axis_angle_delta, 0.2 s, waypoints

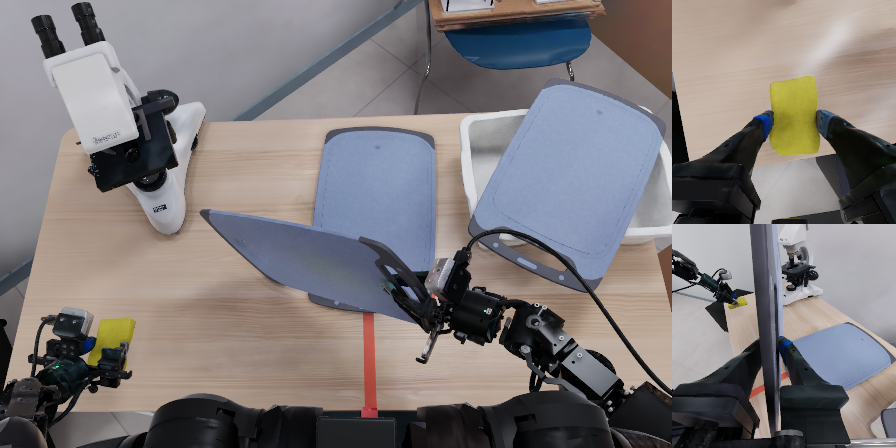R 229 -33 257, 43 86 -26, 89 -46 -5, 7. L 187 435 88, 58 -10 -81, -17 -99 1, 51. Camera -3 1 994, 40 5 -91, -1 -100 -6

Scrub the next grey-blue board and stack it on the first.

right position: -1.5 0.4 -1.1; rotation: 0.28 0.96 -0.03 9.9; gripper: 0.0
left position: 0.6 -0.4 0.2; rotation: 0.10 -0.02 -1.00 0.4; gripper: 1.0
